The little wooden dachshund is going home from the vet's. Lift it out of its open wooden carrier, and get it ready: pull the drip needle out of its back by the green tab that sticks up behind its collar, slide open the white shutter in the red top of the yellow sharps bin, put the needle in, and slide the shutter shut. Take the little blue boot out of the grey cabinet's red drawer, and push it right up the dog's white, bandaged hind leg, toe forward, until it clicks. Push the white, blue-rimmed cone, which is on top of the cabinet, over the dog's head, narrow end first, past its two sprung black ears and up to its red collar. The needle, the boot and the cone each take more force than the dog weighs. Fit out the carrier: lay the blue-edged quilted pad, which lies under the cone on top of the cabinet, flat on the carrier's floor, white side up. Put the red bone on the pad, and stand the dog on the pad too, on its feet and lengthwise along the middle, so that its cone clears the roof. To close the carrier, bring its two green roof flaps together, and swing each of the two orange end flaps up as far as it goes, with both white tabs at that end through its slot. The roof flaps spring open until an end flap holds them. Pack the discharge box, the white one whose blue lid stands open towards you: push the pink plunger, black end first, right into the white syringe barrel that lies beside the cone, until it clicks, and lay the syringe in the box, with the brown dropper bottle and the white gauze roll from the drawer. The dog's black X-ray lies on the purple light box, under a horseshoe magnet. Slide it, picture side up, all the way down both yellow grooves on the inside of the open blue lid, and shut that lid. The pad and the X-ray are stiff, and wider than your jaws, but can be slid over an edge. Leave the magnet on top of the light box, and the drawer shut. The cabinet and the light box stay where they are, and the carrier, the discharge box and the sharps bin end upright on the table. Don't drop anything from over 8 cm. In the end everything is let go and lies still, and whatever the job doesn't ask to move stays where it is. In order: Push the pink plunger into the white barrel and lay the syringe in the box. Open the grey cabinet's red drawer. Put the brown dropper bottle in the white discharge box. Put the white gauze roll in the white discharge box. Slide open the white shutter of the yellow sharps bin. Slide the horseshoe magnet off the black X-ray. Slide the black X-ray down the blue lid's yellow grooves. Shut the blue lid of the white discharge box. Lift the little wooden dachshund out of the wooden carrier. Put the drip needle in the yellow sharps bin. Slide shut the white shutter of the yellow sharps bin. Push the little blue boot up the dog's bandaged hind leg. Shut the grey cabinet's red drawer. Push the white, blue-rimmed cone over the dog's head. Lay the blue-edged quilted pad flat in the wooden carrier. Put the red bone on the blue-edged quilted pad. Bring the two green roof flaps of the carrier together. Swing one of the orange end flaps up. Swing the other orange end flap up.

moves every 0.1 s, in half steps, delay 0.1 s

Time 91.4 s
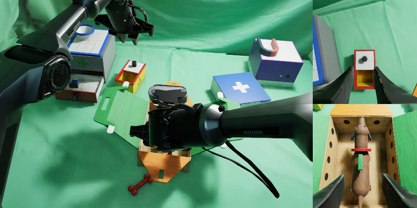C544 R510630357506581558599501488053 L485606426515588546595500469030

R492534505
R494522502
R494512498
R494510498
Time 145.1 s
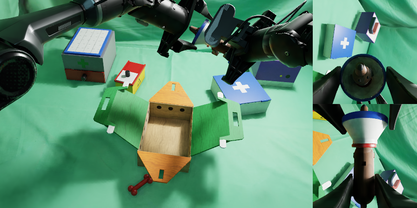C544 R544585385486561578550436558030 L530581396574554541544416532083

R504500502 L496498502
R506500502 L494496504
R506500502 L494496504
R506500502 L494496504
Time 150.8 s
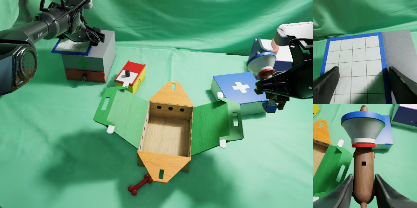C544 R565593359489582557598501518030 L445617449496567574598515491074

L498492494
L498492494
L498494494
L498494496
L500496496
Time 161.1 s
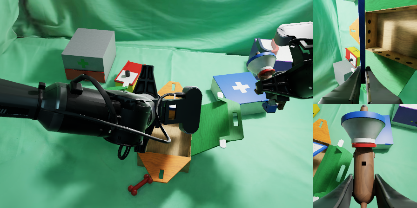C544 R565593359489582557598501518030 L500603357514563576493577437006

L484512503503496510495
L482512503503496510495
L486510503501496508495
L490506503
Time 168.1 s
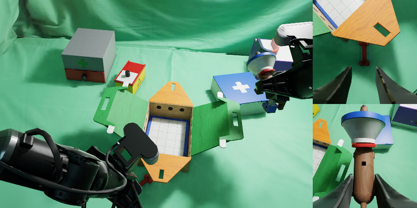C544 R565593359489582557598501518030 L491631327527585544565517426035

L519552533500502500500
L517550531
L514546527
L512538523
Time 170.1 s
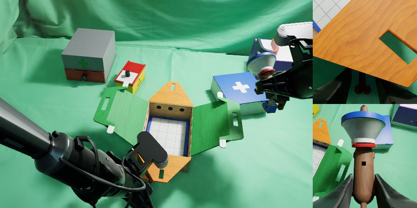C544 R565593359489582557598501518030 L496644333528586543564517425021

L500498500500498500480
L500498500500500500491
L500498502502500500491
L502498502502500498491
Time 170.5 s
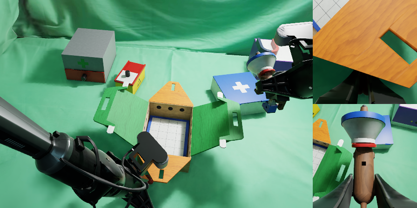C544 R565593359489582557598501518030 L496644333528586543564517425010

L485476489
L466452479
L447428470
L439420467500498500491
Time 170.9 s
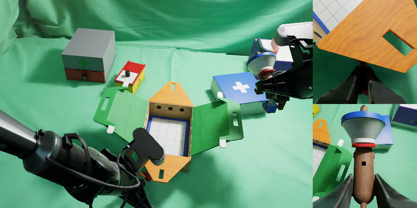C544 R565593359489582557598501518030 L493637332530584545565516426010

L460416505500496502491
L484414545502496502491
L521422585501504510491
L547430605499512518491
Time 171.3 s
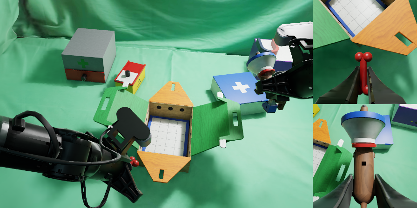C544 R565593359489582557598501518030 L489623337526584547568518429010

L563454611496526522491
L571472613490534523491
L575490612488544519491
L579500612485548515491
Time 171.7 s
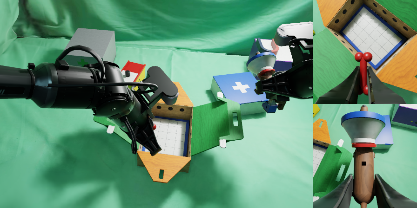C544 R565593359489582557598501518030 L499617357521589539554523419010

L579512606487552509491
L576518600488554505491
L563516581492548499491
L551512564496540496491
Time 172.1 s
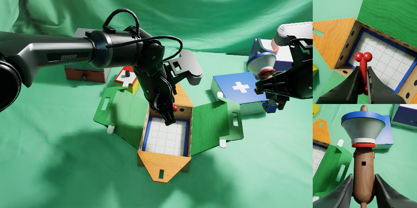C544 R565593359489582557598501518030 L511620374526593525528518406010

L531506536498526496491
L517500515500514496491
L508496503
L504494504
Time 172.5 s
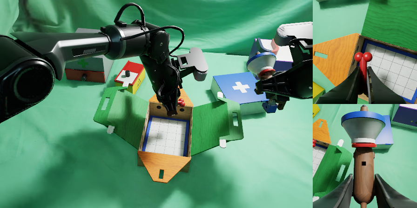C544 R565593359489582557598501518030 L514622378529593521517516403010

L504494504
L504494504
L504494504
L502496502
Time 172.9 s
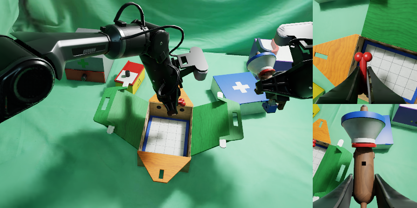C544 R565593359489582557598501518030 L515622379530593521518516403010

hold
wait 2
L504520500
L506544500
L504566500
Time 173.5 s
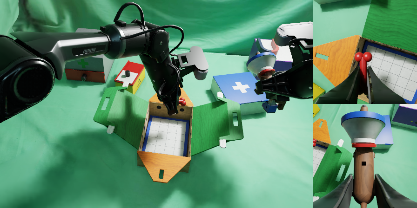C544 R565593359489582557598501518030 L515623379531593522518517403010

L502580498
L502576498
L500566500
L502550500
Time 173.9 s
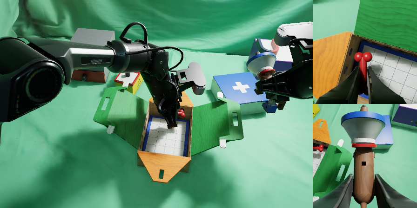C544 R565593359489582557598501518030 L515635379530593521518516403010

L500542500
L500526500
L500516498
L498510498500500502514
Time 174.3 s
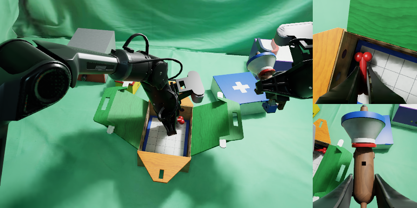C544 R565593359489582557598501518030 L516639379531593521518516403010

L498508498500500502513
L498508496500500502510
L498508496
L498506496
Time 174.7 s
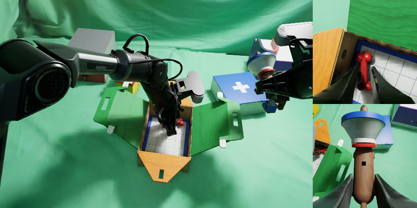C544 R565593359489582557598501518030 L516639379531593521518516403021

L500504498
hold
hold
hold
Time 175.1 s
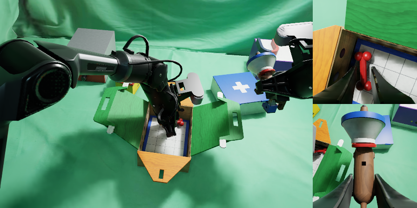C544 R565593359489582557598501518030 L515640379530593521518516403021

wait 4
L498468500
L498436500
L493400493
L493374487502504498500
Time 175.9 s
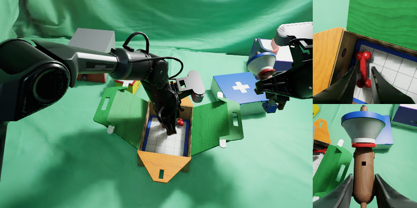C544 R565593359489582557598501518030 L515634378530593521518516403021

L480388445512516495500
L468414408521528492500
R474510500500504502490 L455446385531536491500
R448518498500508502490 L449464386539540489500
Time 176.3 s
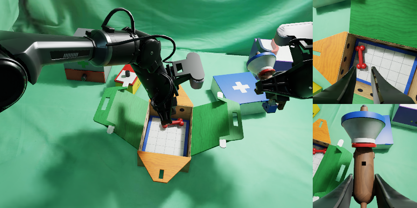C544 R564593359489582557598501518030 L511618366536590525508524403021

R418530499500514502490 L438476401547540486494
R404536502500518502490 L429484411553538484494
R392542503502520502490 L419494422559534483493
R386542503502522502490 L414500429561530483500
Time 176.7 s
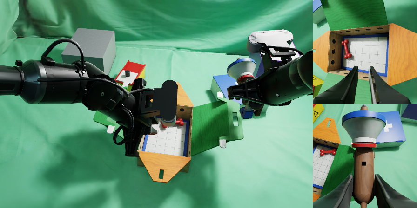C544 R549598358493582557599501511030 L498617349549578539491549413015

R382540504502524502490 L411504445563524485495
R382536504502524500490 L412506457563518489500
R386538501502526500490 L409508489568506494500
R388538501502526498490 L405508514572496500500
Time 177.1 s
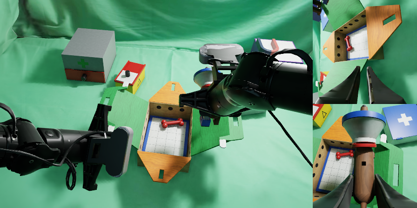C544 R528605358498581558600502500030 L484620340560559554484575436010

R402538500502524498490 L412504557565484509500
R414536501502520498490 L425500584557478513500
R446538500502516496490 L451496586543482515491
R468540503502512496490 L464498577533486513491
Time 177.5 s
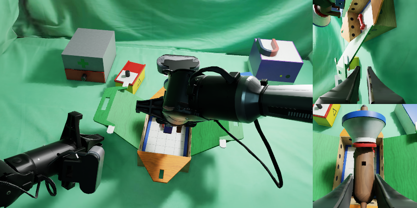C544 R511612357503581558599504490030 L471622351551542576484591461001

R490528503502508496490 L478498548519492509500
R500514504502506496490 L490494525510496505500
R504502506 L497494512506498502500
R504498506 L497496508
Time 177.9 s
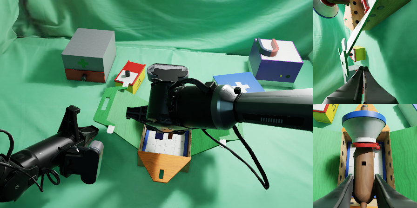C544 R509615357505581558599504487030 L468622355547538580482592467000

R504498506 L497496508
R504500504 L497496508
R506500504 L496498506
R504500502 L496496506
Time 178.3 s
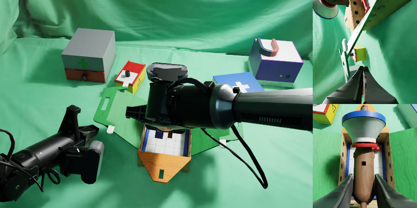C544 R509615358506581559599502487030 L469622356547537580482593468000

L496498504
hold
hold
hold
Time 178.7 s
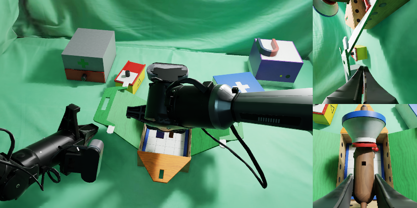C544 R509615358507581559599502487030 L468622356546537581482593468000

hold
R498518498500498500490
R496534498500496500490
R496554498
R496566498
R494566498
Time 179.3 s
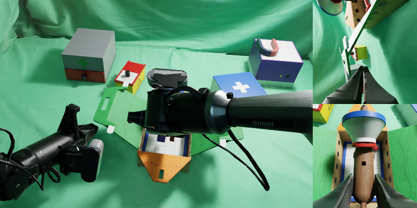C544 R510621358508580559599500487030 L468622356546537581482593468000

R494562498
R496552496
R496544496
R496528496
